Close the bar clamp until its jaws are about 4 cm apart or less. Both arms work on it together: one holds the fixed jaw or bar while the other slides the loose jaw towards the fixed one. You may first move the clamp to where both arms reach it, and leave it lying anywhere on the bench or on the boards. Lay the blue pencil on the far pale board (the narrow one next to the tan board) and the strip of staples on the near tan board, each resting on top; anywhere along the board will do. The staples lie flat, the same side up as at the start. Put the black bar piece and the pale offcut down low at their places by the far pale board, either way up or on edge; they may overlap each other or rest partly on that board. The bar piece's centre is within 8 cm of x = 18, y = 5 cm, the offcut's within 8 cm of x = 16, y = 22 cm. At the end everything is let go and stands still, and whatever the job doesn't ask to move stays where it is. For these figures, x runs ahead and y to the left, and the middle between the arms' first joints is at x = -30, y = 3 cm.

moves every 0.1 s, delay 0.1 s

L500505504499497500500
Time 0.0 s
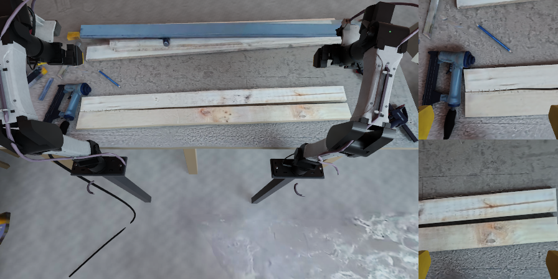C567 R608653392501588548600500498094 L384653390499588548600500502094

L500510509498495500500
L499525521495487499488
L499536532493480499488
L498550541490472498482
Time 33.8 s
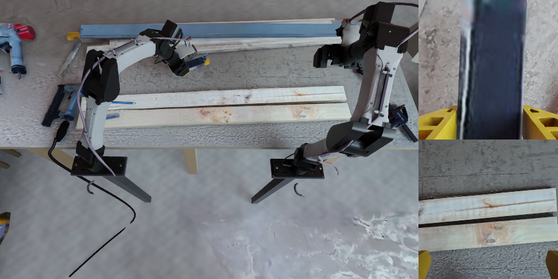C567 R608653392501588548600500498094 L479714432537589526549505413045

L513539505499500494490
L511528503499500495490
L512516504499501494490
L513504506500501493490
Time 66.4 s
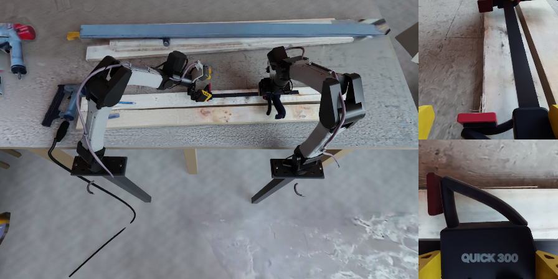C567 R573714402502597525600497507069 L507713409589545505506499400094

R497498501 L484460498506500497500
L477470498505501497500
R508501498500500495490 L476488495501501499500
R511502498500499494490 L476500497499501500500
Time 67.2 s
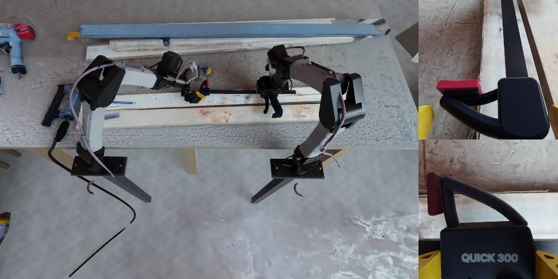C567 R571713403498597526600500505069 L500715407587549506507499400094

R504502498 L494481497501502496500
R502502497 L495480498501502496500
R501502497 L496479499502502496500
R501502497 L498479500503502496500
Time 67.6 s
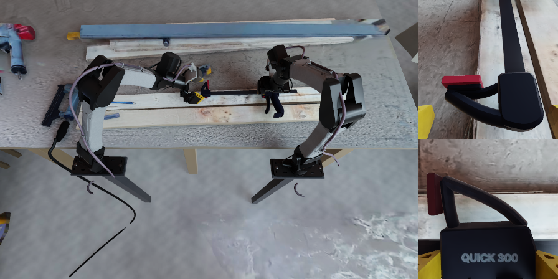C567 R572713403500597526600499507069 L499714406587548504506497400094

R501502497 L499485500502501497500
R501502497 L500495499
R500501499
L500503500
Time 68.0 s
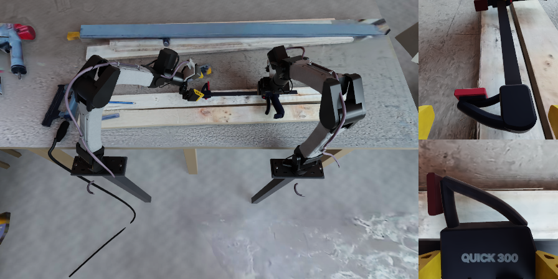C567 R572714402500597525600498507069 L499709406589545504505499400094

hold
hold
hold
L500502501
L500502501
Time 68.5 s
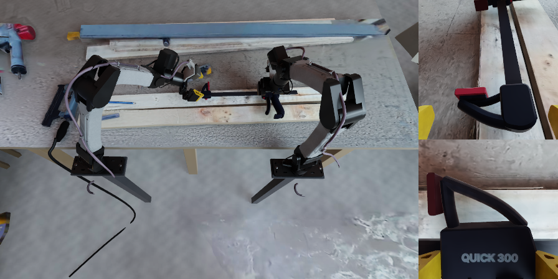C567 R572714403500597525600499507069 L499709406589545504505500400094

hold
L500502501
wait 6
L502506499
L504511498
L508517497
L511525494497498502500
L514530494496498503500
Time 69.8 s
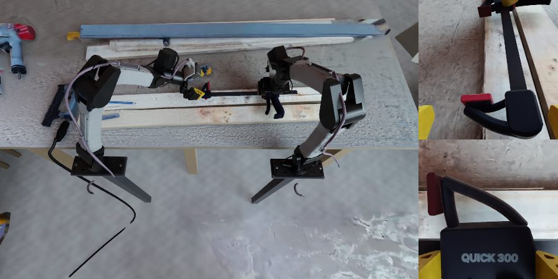C567 R572714403500597525600499507069 L500709408590542507506503400094

L517529493496499504500
L516524494496500503500
L515516498
L513507501
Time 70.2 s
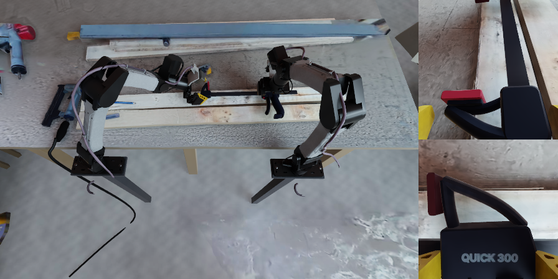C567 R572714402499597525600499507069 L503717406589546506507499400094

L511502501
L509501501
L509502500
L509502500
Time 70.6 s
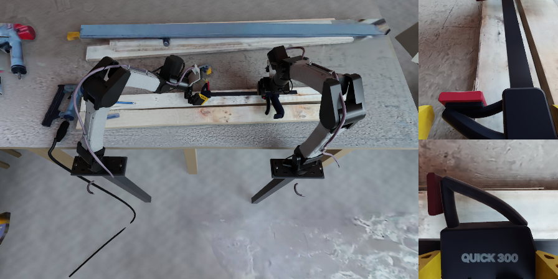C567 R572714402499597525600499507069 L503717406589545506508499400094

L509502500
L506502499
L503502499
hold
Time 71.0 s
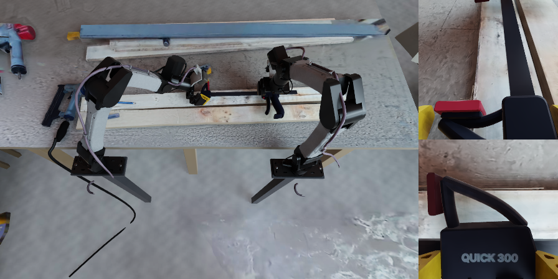C567 R572714402499597525600499507069 L505717406589545506507499400094

hold
hold
hold
L500500500500500500460
L500500500500500500460
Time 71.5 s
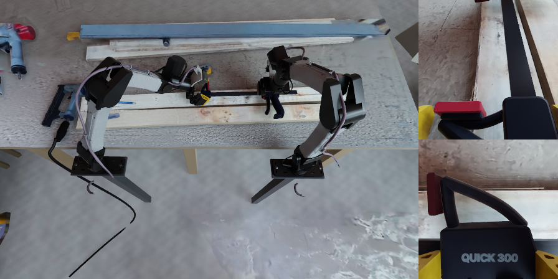C567 R572714403499597525600499506069 L506717406589545506507499400082

L500501500500500500460
L500501500500500500460
L500500500500500500460
hold
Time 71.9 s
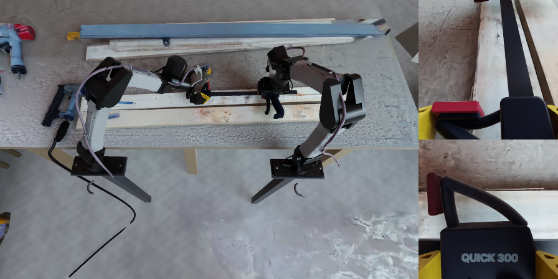C567 R572714403499597526600499506069 L506717406589545506507499400082

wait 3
R493500499
R487500499
R474500499
R460500499
R452500500
R449502500
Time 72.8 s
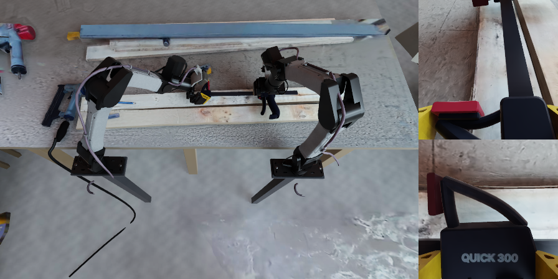C567 R564713402500597526600498506069 L506717406589545505506500400082

R449502500
R449503500
R449503500
R449503500
